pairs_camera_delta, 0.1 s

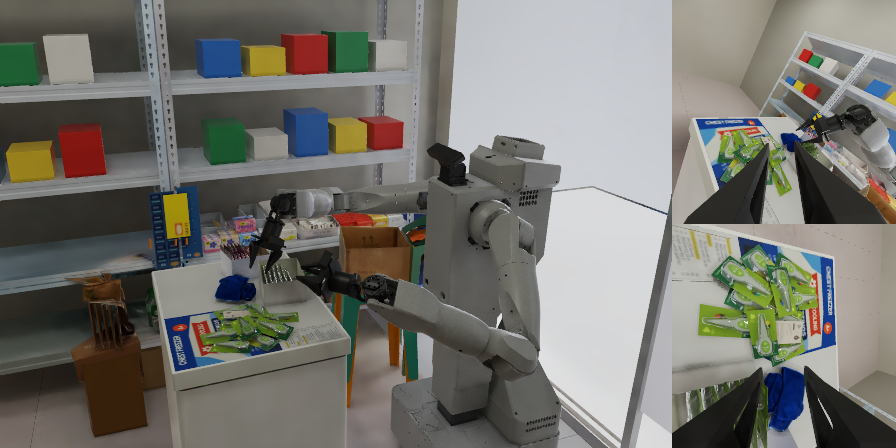R -238 135 1832, -32 94 -10, -88 -34 -34, 49. L -89 131 1576, -90 -19 38, 38 -76 53, 29. Base. Camera 904, 0 -94 -34

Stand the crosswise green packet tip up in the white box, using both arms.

R: position x=+2 y=+17 z=-3 rotation rx=+7.7 ry=-0.7 rz=-1.8 grip=+1 | L: position x=+2 y=+6 z=+3 rotation rx=-0.3 ry=+0.7 rz=-0.9 grip=-1 | base forward=+0 left=+0 turn_left=+0.0
